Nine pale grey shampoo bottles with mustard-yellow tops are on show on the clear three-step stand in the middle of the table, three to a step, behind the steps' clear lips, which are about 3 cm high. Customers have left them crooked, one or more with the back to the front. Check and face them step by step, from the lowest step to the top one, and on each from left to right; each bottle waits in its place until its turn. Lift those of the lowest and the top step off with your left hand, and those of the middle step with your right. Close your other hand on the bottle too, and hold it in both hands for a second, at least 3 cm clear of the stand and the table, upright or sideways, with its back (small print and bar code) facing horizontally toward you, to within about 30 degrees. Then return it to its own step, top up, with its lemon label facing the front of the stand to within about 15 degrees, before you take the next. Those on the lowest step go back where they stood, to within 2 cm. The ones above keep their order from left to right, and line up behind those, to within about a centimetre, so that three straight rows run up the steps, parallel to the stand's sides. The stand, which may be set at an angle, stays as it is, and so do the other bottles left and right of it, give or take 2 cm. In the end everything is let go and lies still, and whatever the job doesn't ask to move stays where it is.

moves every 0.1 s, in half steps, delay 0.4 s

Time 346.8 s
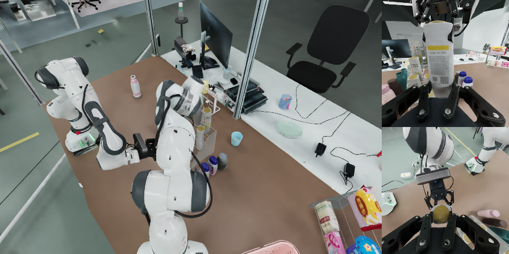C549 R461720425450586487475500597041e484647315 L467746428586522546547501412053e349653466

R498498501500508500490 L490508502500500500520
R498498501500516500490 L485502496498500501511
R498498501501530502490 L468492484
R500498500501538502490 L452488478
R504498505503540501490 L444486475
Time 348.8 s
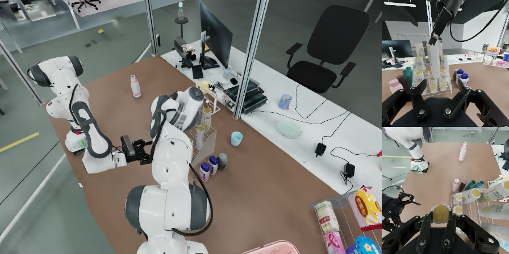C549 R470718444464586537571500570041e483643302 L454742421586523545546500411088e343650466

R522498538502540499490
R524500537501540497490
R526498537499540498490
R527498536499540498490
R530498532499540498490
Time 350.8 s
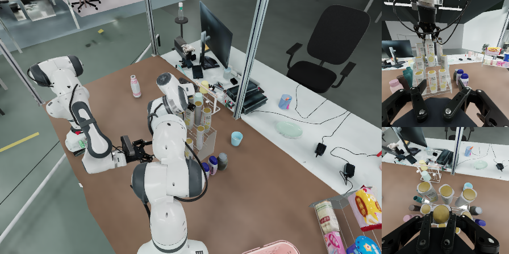C549 R497719472533586539577500436041e480652327 L453742421586523545546500411088e343650466

R507544501501516497490
R506536499500508500490
R504532500
R503532501
R503526503
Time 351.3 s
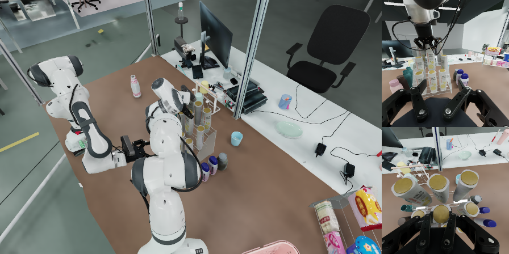C549 R497735473543586527555499416041e478658336 L453742421586523545546500411088e343650466

R505510502
R504508500
R503510501
R503516501
R503514501
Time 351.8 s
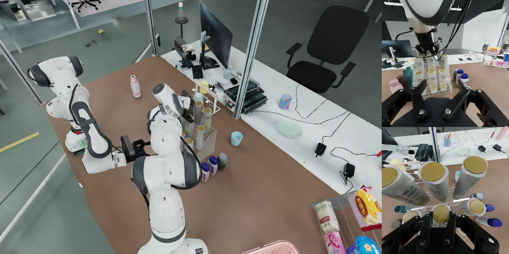C549 R498742472543586526553499415041e477660338 L453742421586523545546500411088e343650466

R504510500
R504506500
R504506500
R503504503
R503502503
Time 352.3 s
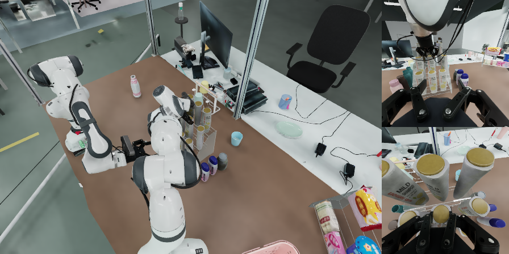C549 R497746472543586526553499415041e477660339 L453742421586523545546500411088e343650466

R503502503
hold
hold
hold
hold
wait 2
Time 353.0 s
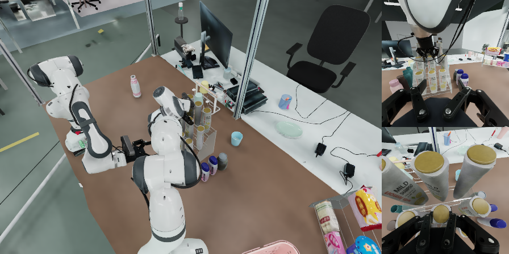C549 R498747472543586526553499415041e477660339 L453742421586523545546500411088e343650466

R500500500500500500523
R499500498500500500523
R499500498500500500523
R501498497499500498515
R495484494499500498507
R489472490
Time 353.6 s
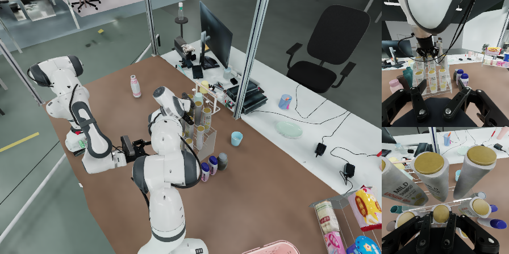C549 R498747473544586527553499415045e477660339 L453742421586523545546500411088e343650466

R480450481498502501500
R478438475499504503500
R485454481
R503472472497508503500
R520486462494516507500
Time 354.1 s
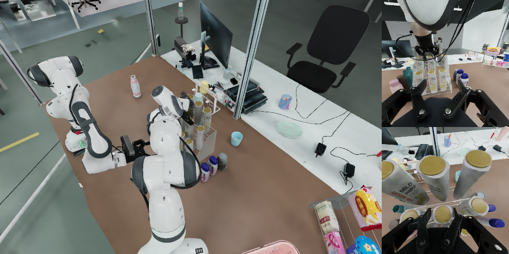C549 R497743472544586527553499415064e477660338 L453742421586523545546500411088e343650466

R534484449495518509507
R537484450496516506507
R533498456498512505505
R516504477497506503500
R512498479500506504500
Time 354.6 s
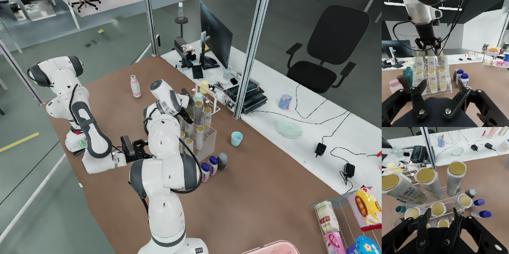C549 R497734465543587521545499411065e477656333 L453742421586523545546500411088e343650466

R514498478498508505500
R519498474498508505500
R513496481497506503500
R509498485499506503500
R507498486
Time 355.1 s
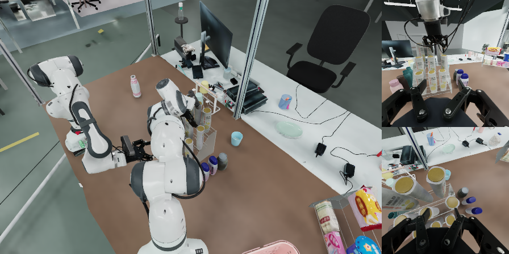C549 R503733458542589516536500407071e479653328 L453742421586523545546500411088e343650466

R507498486499504503500
R508498483497506503500
R509498485497506503500
R505498491
R498500496
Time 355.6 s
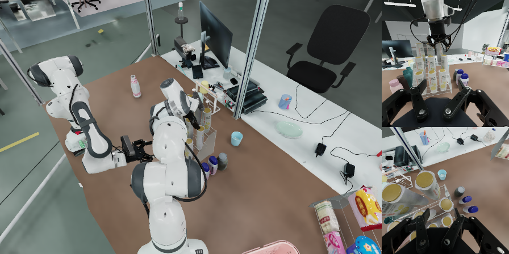C549 R507732454541590513531500405071e480652326 L453742421586523545546500411088e343650466

R497500497
hold
hold
hold
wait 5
R506514499
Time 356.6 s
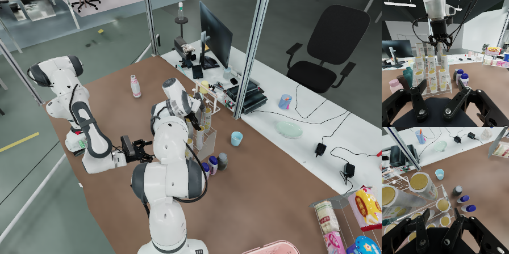C549 R508732452540591511528499404071e481652326 L453742421586523545546500411088e343650466

R511528499
R514542502
R514542507503500501500
R514536507
R513526505
R509522505
R507518506
R509516505
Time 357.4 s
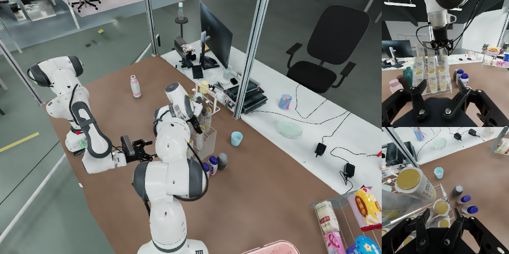C549 R511740452539592511528499404071e482652327 L453742421586523545546500411088e343650466

R509514505
R507512506
R506512504
R509514505
R506508504502500499460
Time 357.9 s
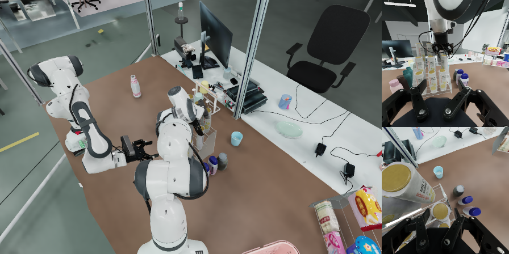C549 R512744452539592511528500404071e482653328 L453742421586523545546500411088e343650466

R503504505502500499460
R501500502500500500460
R501500502499500498460
R501500502499500498460
R501502502500500500460
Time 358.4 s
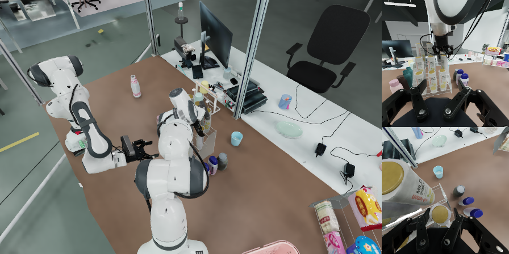C549 R514747453538592511528500404063e482654329 L453742421586523545546500411088e343650466

R503502501500502500460
R503502501500502500460
hold
hold
hold
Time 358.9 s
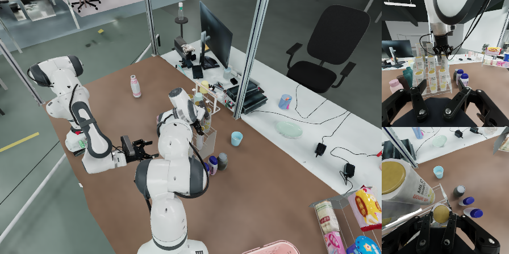C549 R514747453539592511528500404043e482654329 L453742421586523545546500411088e343650466

hold
R500488500
R500474500
R500444500500496500490
R497422499500494500490
R496428495
R497434497500486500490
R497432503500474500490
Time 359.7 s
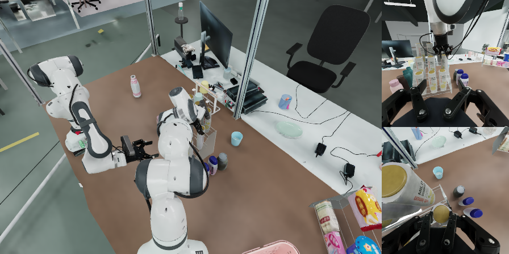C549 R514745453539591511528500404043e482653329 L453742421586523545546500411088e343650466

R500428500501474502490
R497434495501470502490
R495448498501464502490
R490462498501460502490 L499500498
R490476492501458502490
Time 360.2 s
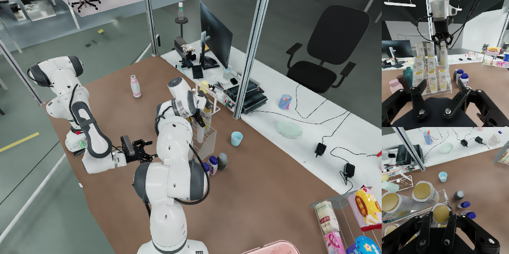C549 R514728454538591516540499408043e483651324 L453742421586523545546500411088e343650466

R483492488501458502490
R481494487503460501490 L499500498
R481492482501460502490
R477490484501460502490 L501500497
R477492484501460502490
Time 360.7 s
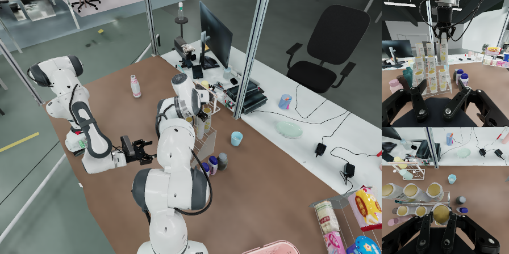C549 R513719453531592525565499424043e484647317 L453742420586523545546500411088e343650466

R477492484503458501490
R477492484503458501490
R479492483503460501490
R477492484501460502490
R477492484502460504490
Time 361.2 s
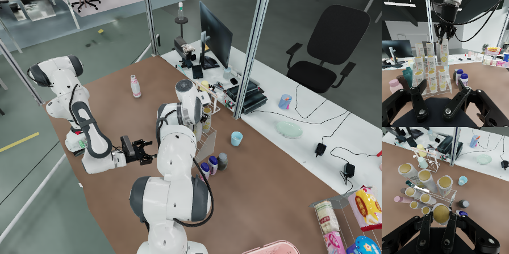C549 R507719449518592535590499456043e484645308 L454742420586523545546500411088e343650466

R479490483503460503490
R479490483503458501490
R475492483503458501490
R475492483501460502490
R475490485501460502490
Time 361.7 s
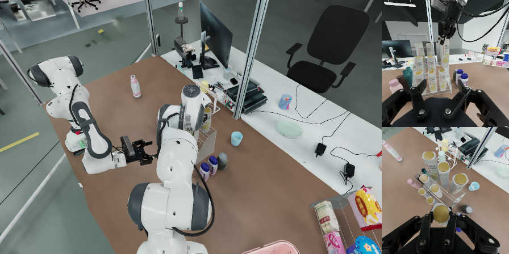C549 R502719446504592539600500491043e484643303 L454742420586523545546500411088e343650466

R473490484501460502490
R473490488501458502490
R473490488501458502490
R473488488501460502490
R473490490501460502490
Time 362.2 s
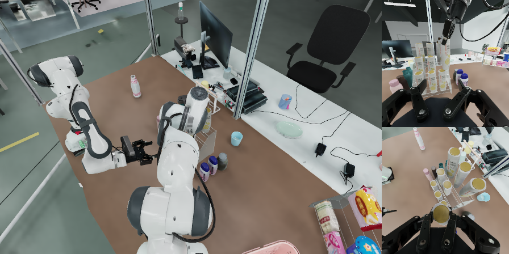C549 R497719442491592539597500525043e484643300 L454742420586523545546500411088e343650466

R472492491501460502490
R473490490501460502490
R473490490501458502490
R473490488501458502490
R474492492501460502490
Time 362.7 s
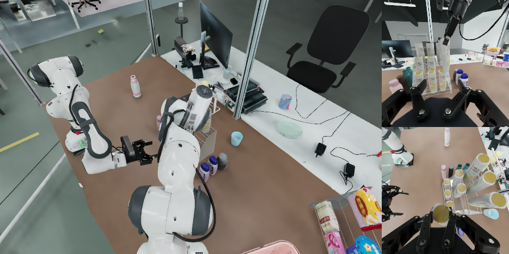C549 R490719438476592531579500561043e485643301 L454742420586523545546500411088e343650466

R474492492501460502490
R473492490501460502490
R473490488501460502490
R474490488501460502490
R473490488501460502490
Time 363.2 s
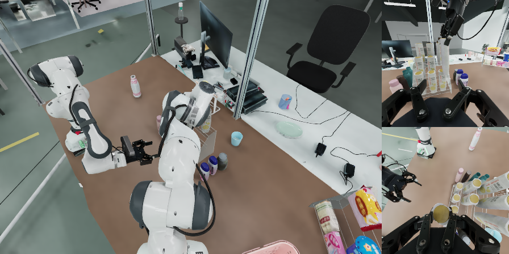C549 R484719435466592520552500586043e485644304 L454742420586523545546500411088e343650466

R475492489501460502490
R473492490501458502490
R475492489501458502490
R475490489501460502490
R476492487500460500490
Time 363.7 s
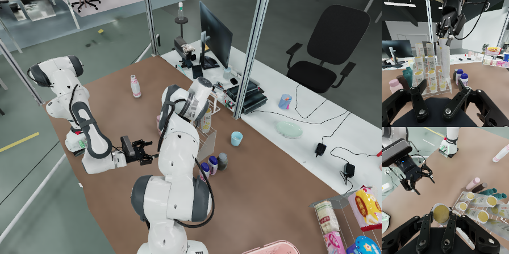C549 R478720432461592507518500598043e485645310 L454742420586523545546500411088e343650466

R476492487500460500490
R477492488500460500490
R477492488501458502490
R477492488500458500490
R478490490500464500490
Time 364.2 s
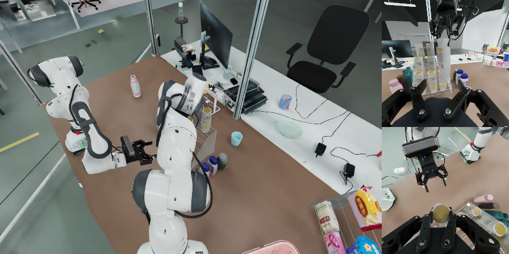C549 R472720429460591493484500599043e484647315 L454742420586523545546500411088e343650466

R486490493500478500490
R490490493501480502490
R491492491501474502490
R485492491500472500490
R487494495500466500490
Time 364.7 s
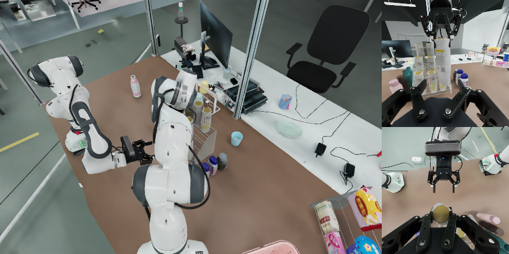C549 R466720426465592479450501587043e482649322 L454742420586523545546500411088e343650466

R490492493500462500490
R493492494500468500490
R494490496501476502490
R498490496501488502490
R501490497
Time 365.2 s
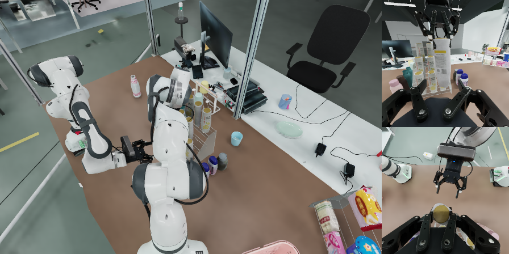C549 R463720425472591471429500570043e481651325 L454742420586523545546500411088e343650466

R500492500
R497492499
R497492499
R498494496
R499496498
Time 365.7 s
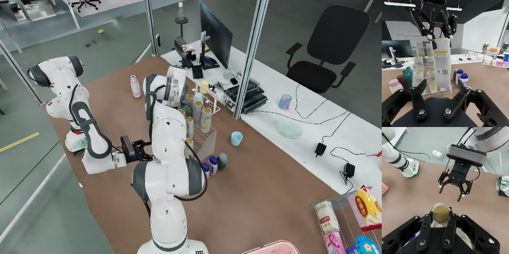C549 R463720424476591467420500560043e481653328 L454742420586523545546500411088e343650466

hold
hold
hold
hold
hold
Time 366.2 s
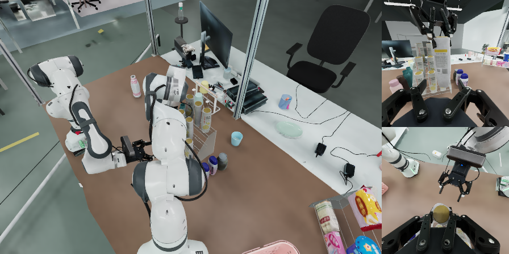C549 R463720424476591467420500560043e481653328 L454742420586523545546500411088e343650466

L511502506
L524506513
L538510520
L541512518
L534508513
L523504507
L518504505500502500487
L518504505500502500487
L519504507500500500489
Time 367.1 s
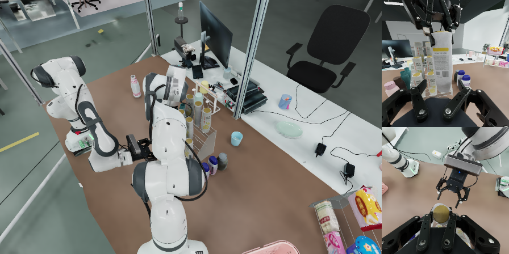C549 R462719424476591467420500560043e481653328 L460744424586523546547500412088e346652466

L516504506
L515504504
L515504504
L516502506
L510500502500502500460
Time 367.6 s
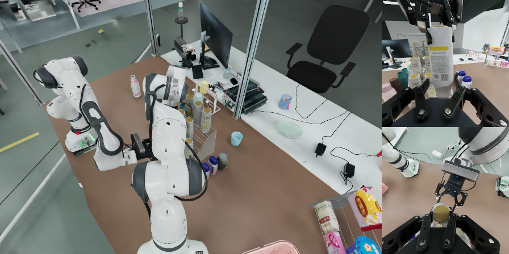C549 R462719424476591467420500560043e481653328 L464745426586523546547500412074e348652466

L504500500500502500460
L502500499500502500460
L500500500500500500460
L502498499499500498460
L502498499499500498460
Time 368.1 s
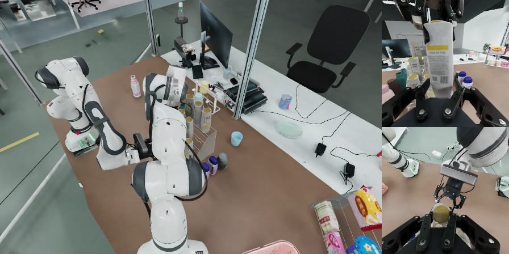C549 R462719424476591467420500560043e481653328 L467746427586523545547500411067e349653466

L502498499500500500460
hold
hold
hold
hold
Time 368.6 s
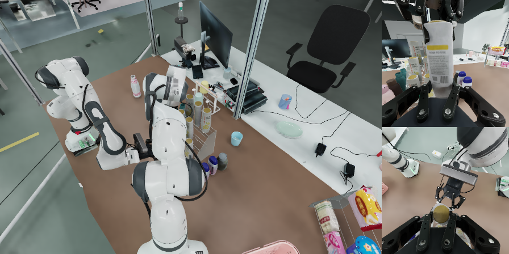C549 R462719424476591467420500560043e481653328 L467746427586523545546500411053e349653466

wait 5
L500500500500500500535
L500500500500500500535
L500500500500500500535
L497502499499500498528
R506500499499508498490 L491504500500500500520
R504500500499516498490 L488500497500500500511
R500500500500528500490 L475494489
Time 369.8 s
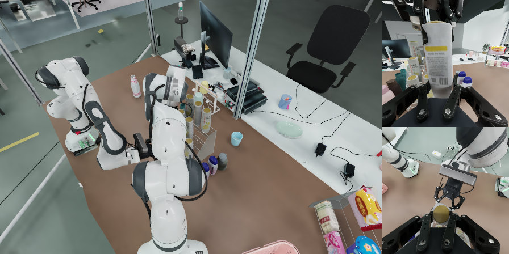C549 R462719424475591467420500560043e481653328 L468745427586523545546501411064e349653466

R499498498501536502490 L465490485
R504496500501540502490 L457488482
R509498505501540502490 L458490486
R512498512502540499490 L472494491497500503500
R517500512502540499490 L480496496496500506500
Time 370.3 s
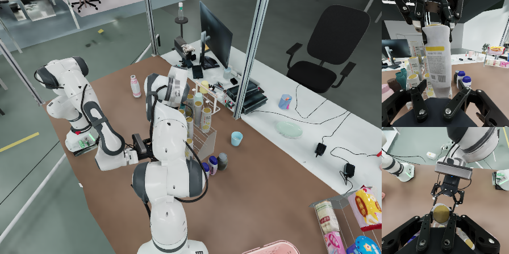C549 R462720425472591471430501571043e481652326 L465745425586523545546500411088e348653466

R522496514500538500490 L492498502494498511500
R528496518501538502490 L495502503492498517500
R532498523501538502490 L498504501489498520500
R530498522503540501490 L498502501488500523500
R528496518500540500490 L496502502487500524500
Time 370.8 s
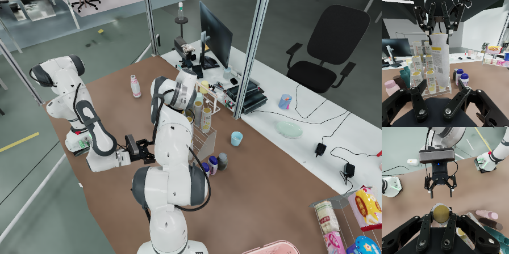C549 R465719427463592484461501592043e483648319 L458743422586526544546500411088e344651467

R529496520500540500490 L493504503487498524500
R532498521500538500490 L489502509488498526500
R532498523502538499490 L484502514488498526500
R531496519502538499490 L482494524487498524500
R529496520501540502490 L477492531487500524500
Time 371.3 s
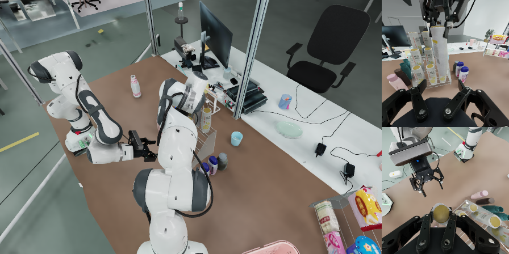C549 R474718433460591498496500600043e484647316 L457744422579545541547500411088e341648472

R532498521501540502490 L476486539486500526500
R532500523500540500490 L479480549486498526500
R532498521502538499490 L487472559487498524500
R531498519501538497490 L490474560487500524500
R533500518502536499490 L498470563487500524500
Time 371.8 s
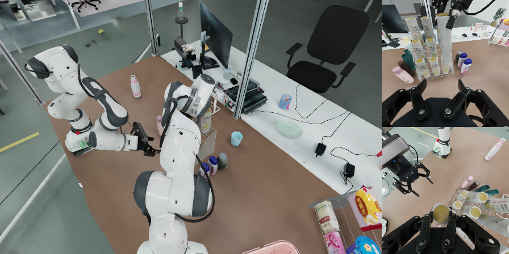C549 R481718439461592511529500596043e485646313 L454744426568564537548500412088e336645477

R528500518499534498490 L504466562487500524500
R519500513500524500490 L504476542491500515500
R521498512499522498490 L506480541491500515500
R523500516502528499490 L507478549492500517500
R524500518501526497490 L512470556490500518500
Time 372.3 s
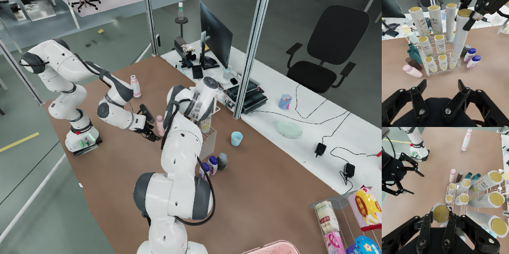C549 R490718445468591525563500578043e486645311 L452735442551582528549500413088e325642485

R520502515502524499490 L512468554490498516500
R521498517500528500490 L506474548490498518500
R522498519501526497490 L510474550492500517500
R523502516499526498490 L513474553492500517500
R522500519500528500490 L513476547490500518500
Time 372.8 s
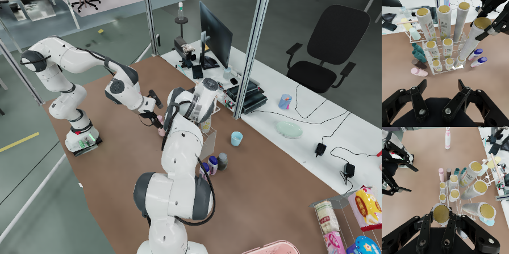C549 R495718449475591532579500561043e486645311 L455729455539590521549499413088e324642489

R522498519499524498490 L514474549490500518500
R522498519499524498490 L514470551491500515500
R522498519501528497490 L512472550491500515500
R521498517501526497490 L514472549492500512500
R517500512501526497490 L515472552493500510500
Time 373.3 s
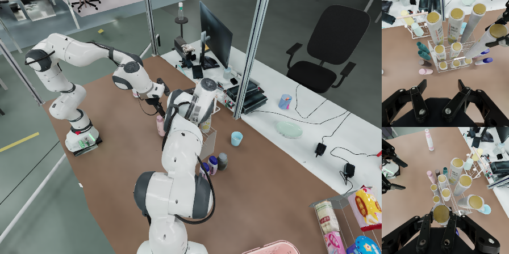C549 R500718453483591537591501541043e486646312 L458722467527595515550500413088e326642490

R517498512500528500490 L516472550495500509500
R517498512501524497490 L515474546497498508500
R511508510499526498490 L517476552
R510512508499532498490 L521476550
R507512506501524497490 L516480543496500502500
